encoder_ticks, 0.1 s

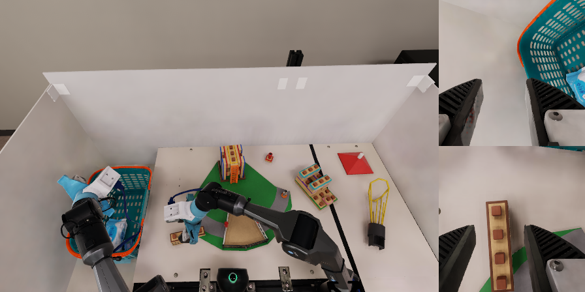R joints 59 123 -108 21 59 -45, 197 210 99, -8 46 -88, 99 15 -2, 50. L joints 34 59 -60 0 43 72, 267 476 282, 64 46 -61, -29 -60 -75, 43. Camera -80 70 905, 63 0 -78, -2 -100 -1
2716,3452,819,2282,2716,1535,50,2440,2722,1362,2047,2536,2862,43

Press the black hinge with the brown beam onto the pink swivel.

2729,3480,786,2298,2709,1517,49,2440,2722,1362,2047,2536,2862,43
